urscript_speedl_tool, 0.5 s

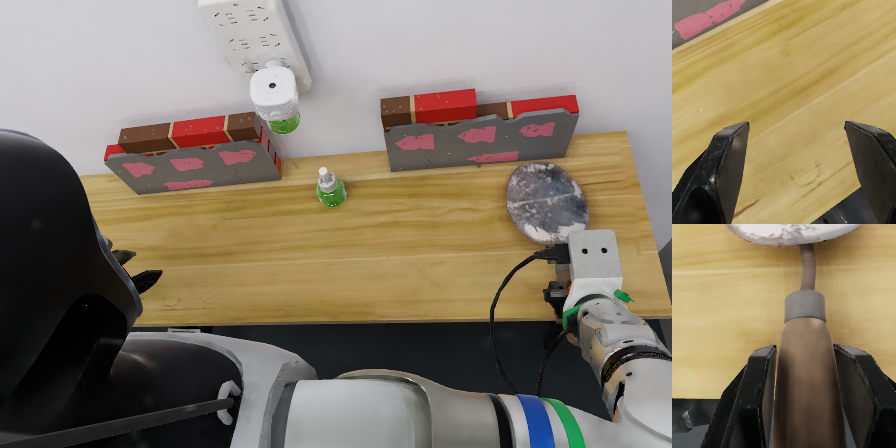R 173 676 224, -1 81 59, 100 3 -3, 31. L -412 623 281, 41 67 62, 83 0 -55, 55. Camera 717, -17 88 45, 98 20 0

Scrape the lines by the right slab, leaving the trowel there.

speedl(in_tool([-0.131, 0.006, -0.101, -0.02, -0.01, -0.02]), a=5) # right
rq_move(255) # right
speedl(in_tool([0.000, 0.000, 0.000, 0.00, 0.00, 0.00]), a=5) # left
rq_move(76) # left
